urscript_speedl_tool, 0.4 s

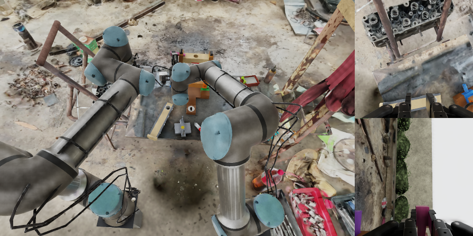R -3 727 875, -11 0 99, 0 -100 0, 21. L -190 710 637, 2 98 20, 44 -19 88, 27. Camera 1015, 2 84 54, 100 -2 0

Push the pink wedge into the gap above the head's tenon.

speedl(in_tool([-0.009, 0.000, -0.002, 0.00, 0.00, 0.00]), a=5) # right
rq_move(255) # right
speedl(in_tool([0.000, 0.000, 0.000, 0.00, 0.00, 0.00]), a=5) # left
rq_move(178) # left
